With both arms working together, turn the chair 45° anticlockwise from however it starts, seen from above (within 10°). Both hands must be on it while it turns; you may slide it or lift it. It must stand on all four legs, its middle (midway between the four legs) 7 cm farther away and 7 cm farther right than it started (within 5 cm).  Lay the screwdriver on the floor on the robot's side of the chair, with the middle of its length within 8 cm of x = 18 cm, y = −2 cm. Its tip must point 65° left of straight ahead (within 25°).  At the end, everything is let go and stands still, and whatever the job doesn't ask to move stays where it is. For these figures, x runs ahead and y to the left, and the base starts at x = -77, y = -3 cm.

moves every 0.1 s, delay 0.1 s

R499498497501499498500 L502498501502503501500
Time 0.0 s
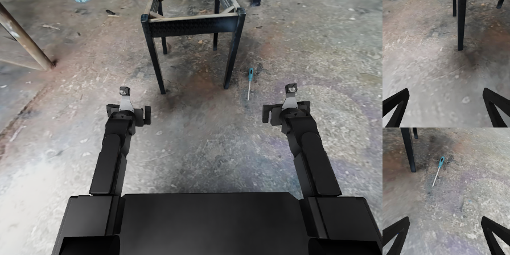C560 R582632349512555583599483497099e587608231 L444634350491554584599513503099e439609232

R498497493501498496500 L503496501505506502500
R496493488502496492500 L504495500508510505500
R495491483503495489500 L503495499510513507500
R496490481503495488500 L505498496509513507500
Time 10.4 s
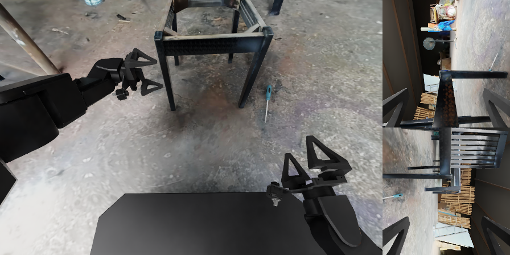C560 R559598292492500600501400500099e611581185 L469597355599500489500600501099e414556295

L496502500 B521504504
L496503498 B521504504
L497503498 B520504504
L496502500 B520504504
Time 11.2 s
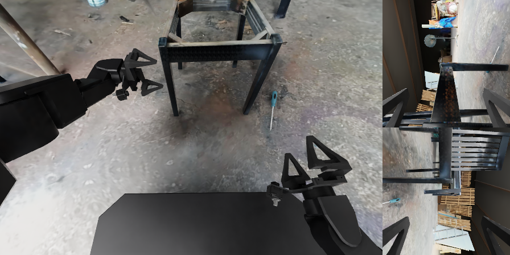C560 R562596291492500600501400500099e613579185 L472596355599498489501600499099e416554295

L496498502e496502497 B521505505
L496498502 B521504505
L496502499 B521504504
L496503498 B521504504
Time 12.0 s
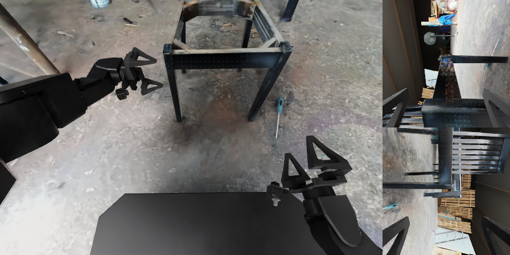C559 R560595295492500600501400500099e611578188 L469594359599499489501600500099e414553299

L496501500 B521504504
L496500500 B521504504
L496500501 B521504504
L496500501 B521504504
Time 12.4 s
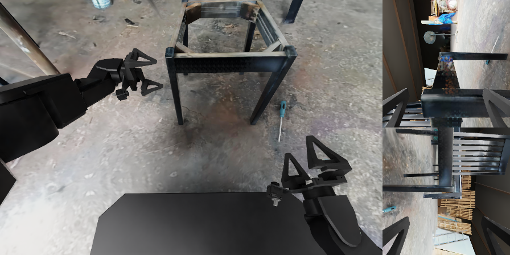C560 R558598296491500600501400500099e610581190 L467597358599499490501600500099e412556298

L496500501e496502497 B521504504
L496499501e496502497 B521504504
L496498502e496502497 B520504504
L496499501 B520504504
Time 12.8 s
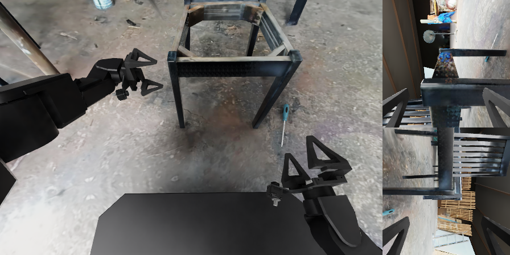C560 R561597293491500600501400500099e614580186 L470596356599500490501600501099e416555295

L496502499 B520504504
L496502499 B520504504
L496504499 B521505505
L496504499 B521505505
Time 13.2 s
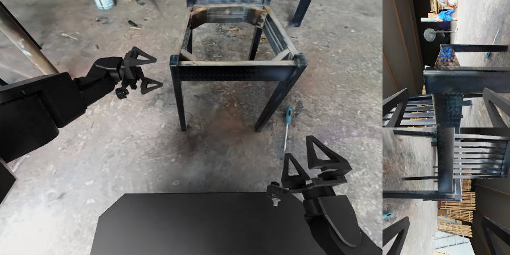C561 R560600290491500600501400500099e613584184 L469599353600498490502600500099e414559291

L496503499 B521505504
L497501500 B521504504
L496500500 B521504504
L496499501e496502497 B521504504
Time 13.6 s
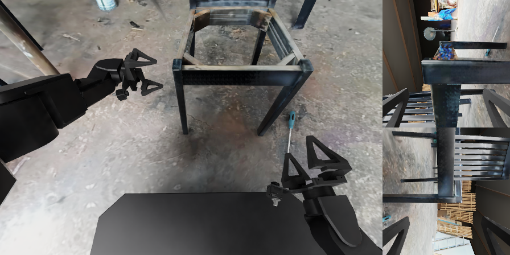C560 R561597289492500600501400500099e612580182 L471597352599499488501600499099e415555293

L496499501e496502497 B521504504
L496499501e496502497 B521504504
L495499501 B520504504
L496503499 B520504504
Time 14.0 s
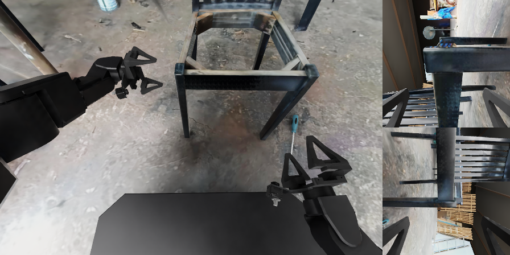C559 R562592294492500600501400500099e613575187 L472591358599499488501600501099e416550297

L496503499 B520504504
L496504499 B521504504
L496504499 B521504505
L496504498 B521504504
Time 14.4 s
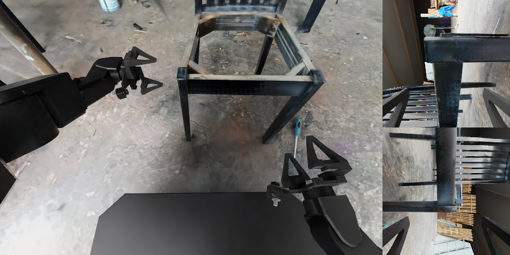C560 R560597293491500600501400500099e611580186 L469596356599499489502600500099e414555295

L497502499 B521504504
L496501500 B521504504
L496500500 B520504504
L496500500 B520504504
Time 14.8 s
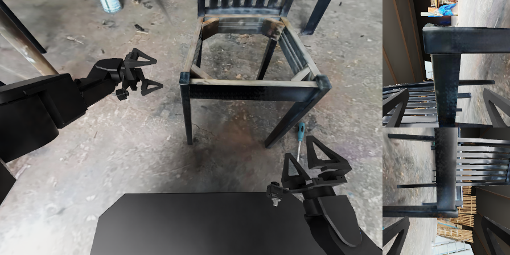C561 R561600290493500600501400500099e611583182 L472599354599499487501600500099e416558295

L496500501 B520504504
L495500501 B521504504
L496499501e496502497 B521504505
L496499502e496502497 B521504504
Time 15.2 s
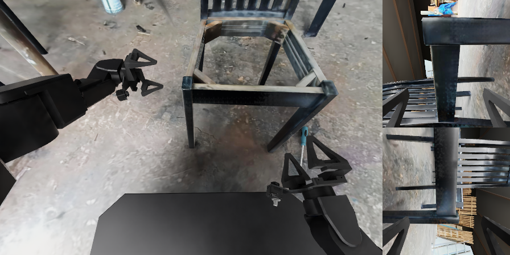C560 R563597295491500600501400500099e615580189 L472597358599500489500600500099e417555297

L495499502 B521504504
L496502499 B521504504
L497504498 B520504504
L496502499 B520504504
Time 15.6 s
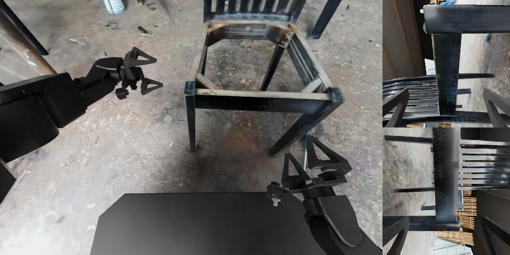C560 R563596292492500600501400500099e614580185 L473596356599499489501600500099e417555296

L496502500 B520504505
L496501500 B521504504
L496500500e496502497 B521504504
L496499501e496502497 B521504504
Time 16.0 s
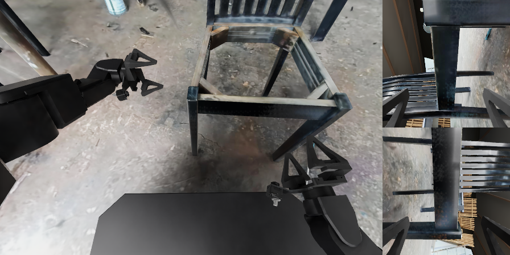C560 R560599293493500600501400500099e610582186 L470598357599500487500600500099e414557298

L496499501 B521504504
L496502500 B521504504
L496502499 B521504504
L496504498 B521504504
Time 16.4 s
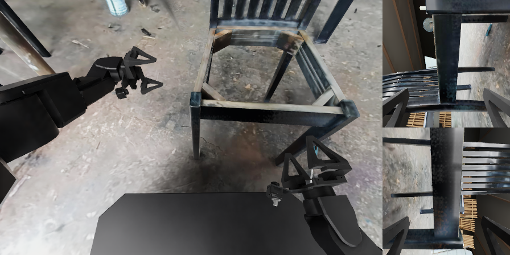C560 R560600297493500600501400500099e610583190 L470598362599499488501600500099e414558303

L496503499 B516503503
L496503499 B511503502
L496502499 B506502501
L496501500
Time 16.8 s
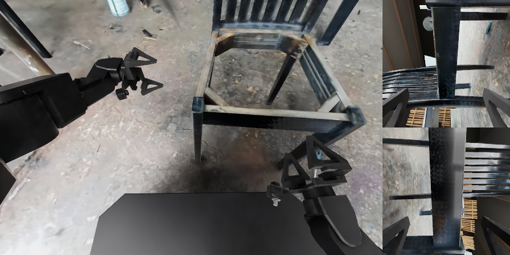C560 R561596291493500600501400500099e612579184 L472595356599499488501600500099e416554296

L496501500
L496501500
L496500501
L496500501
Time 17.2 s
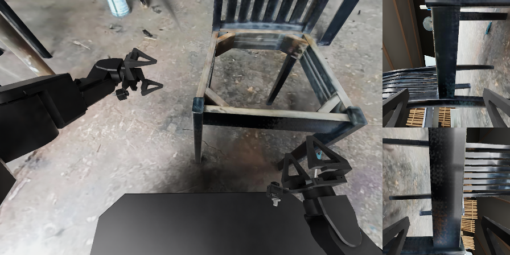C560 R562596291493500600501400500099e612579184 L472596355599498488501600500099e416554296

L496500501e496502497
L496499501e496502497
L496498501
L496502500
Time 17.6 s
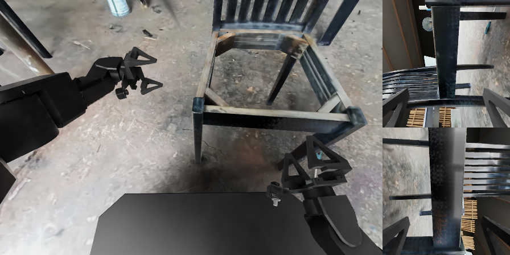C560 R562596291493500600501400500099e612579184 L472595356599499488501600501099e416554296

L496502499
L496504498
L496502499
L496502500
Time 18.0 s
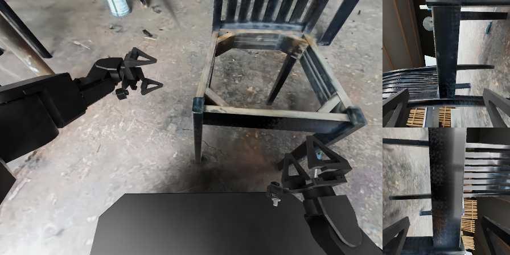C560 R562596291493500600501400500099e612579184 L472595355599499488501600500099e416554296

L496501500
L496501500
L496500500
L496500500
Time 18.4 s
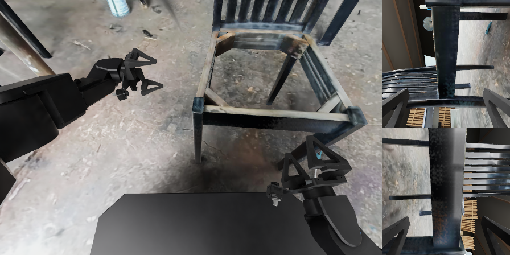C560 R562596291493500600501400500099e612579184 L472596355599499488501600500099e416554296

L496500501
L496500501
L496500501e496502497
L496499501e496502497
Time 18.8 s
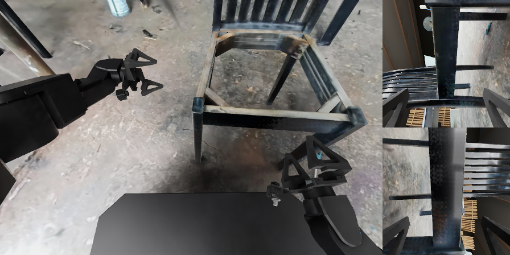C560 R562596291493500600501400500099e612579184 L472596355599499488501600500099e416554296

L496499501e496502497
L496500501
L496503499
L496504498
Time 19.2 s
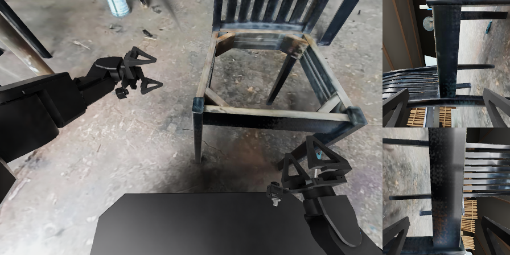C560 R562596291493500600501400500099e612579184 L472595356599499488501600500099e416554296

L497503499
L496502499
L496501500
L496500501
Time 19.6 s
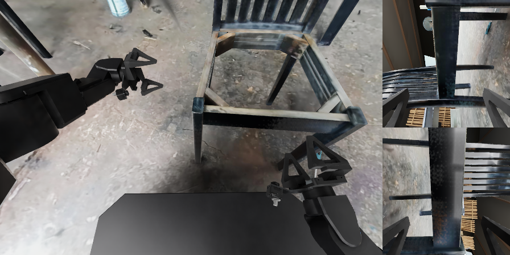C560 R562596291493500600501400500099e612579184 L472596355599498488501600500099e416554296

L496500501
R499501505 L507499500
R499501510 L517499498
R499499517 L529499494
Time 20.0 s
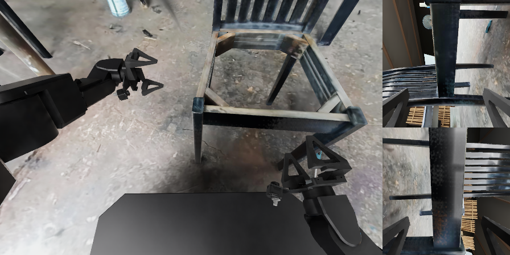C560 R562596292493500600501400500099e612580185 L474596356600499491501600499099e416554296

R498500519 L536498491501504501500
R497500518 L536498491501504501500
R497503518 L540497492500503500500
R497505518 L543498491500503499500
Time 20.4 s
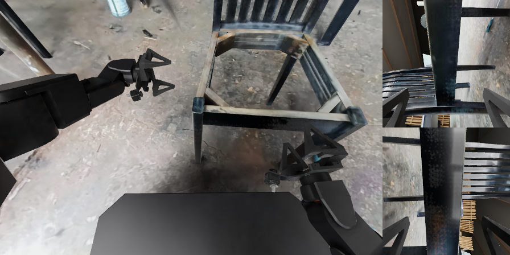C560 R561594299492499600500400499099e612583191 L486596355600500491500600500099e418554297

R497505518 L541498490500504499500
R497505517 L538498491500504500500
R497505515 L533499493501503500500
R496505513 L528498494
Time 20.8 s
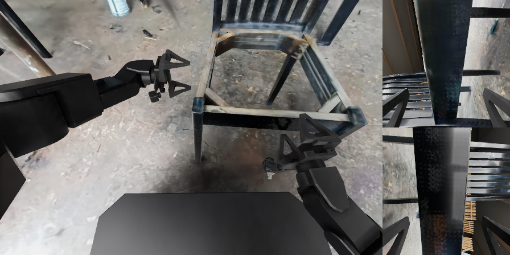C560 R561594306493498600500400498099e611586196 L499596352599500489500600499099e422555299

R496506510 L524499494
R497506508 L519499494
R498506507 L516499495
R497506506 L514499496
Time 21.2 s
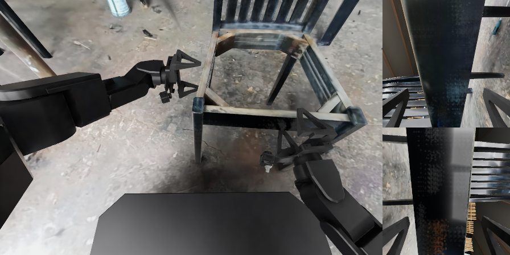C560 R561594309493498600500400498099e611588199 L506596352599499489501600500099e425555300

R497506506 L513499496
R497506505499501500500 L512499496
R497506505 L512499496
R497505505 L512499496
